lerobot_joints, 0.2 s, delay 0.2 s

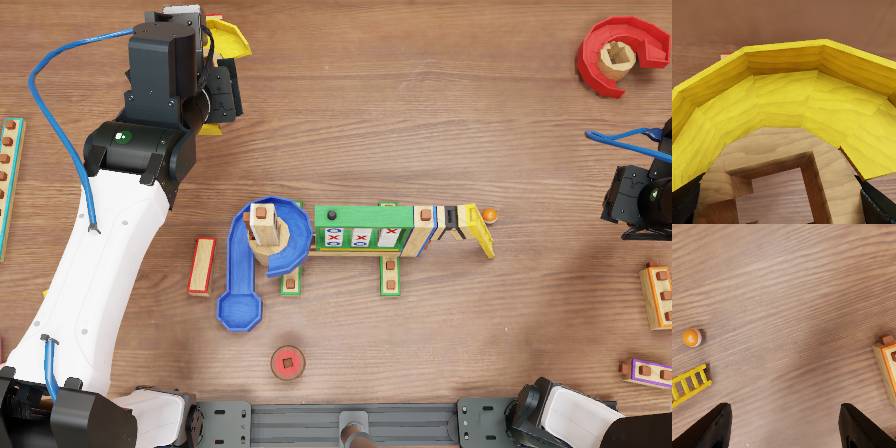R joints -21 78 74 -69 -1 -2, 270 -355 220, 28 -10 -96, -32 -95 0, 52. L joints -10 85 75 -30 -6 -10, 434 197 274, 77 -2 -64, 3 -100 7, 63. Camera 26 42 910, 31 -2 -95, -1 -100 2
{"right_j1.pos": -21.2, "right_j2.pos": 78.3, "right_j3.pos": 73.9, "right_j4.pos": -69.2, "right_j5.pos": -0.9, "right_j6.pos": -2.5, "right_grip.pos": 56, "left_j1.pos": -9.5, "left_j2.pos": 85.2, "left_j3.pos": 75.0, "left_j4.pos": -29.9, "left_j5.pos": -6.3, "left_j6.pos": -10.0, "left_grip.pos": 68}

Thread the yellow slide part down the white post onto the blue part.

{"right_j1.pos": -21.2, "right_j2.pos": 78.3, "right_j3.pos": 73.9, "right_j4.pos": -69.2, "right_j5.pos": -0.9, "right_j6.pos": -2.5, "right_grip.pos": 56, "left_j1.pos": -15.2, "left_j2.pos": 69.5, "left_j3.pos": 63.4, "left_j4.pos": -31.0, "left_j5.pos": -4.0, "left_j6.pos": -9.9, "left_grip.pos": 24}
